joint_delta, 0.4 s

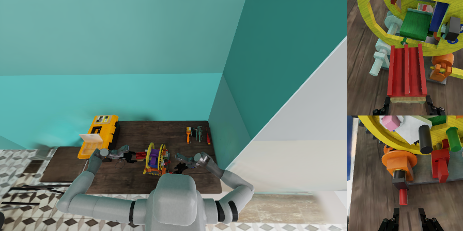R joints 35 49 -60 -111 37 42 41, 297 -3 63, -9 73 -68, 95 -14 -27, 30. L joints -93 83 116 -84 -51 -12 -67, 381 331 125, 13 -75 -65, -99 -16 0, 54. Camera -48 -1 1192, 64 1 -77, 0 -100 -1

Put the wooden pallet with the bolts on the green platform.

L493493489468465510500459
